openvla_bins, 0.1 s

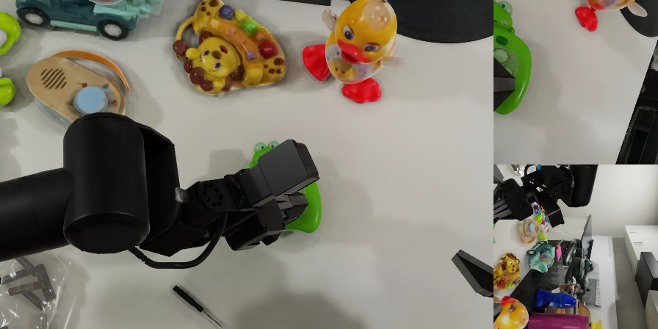R 223 37 722, -84 -49 25, 54 -80 25, 106. L 58 51 908, 60 -1 80, 38 88 -27, 0. Camera 954, 0 -29 -96

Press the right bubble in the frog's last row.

128 128 128 128 128 128 254 128 125 120 128 128 128 0
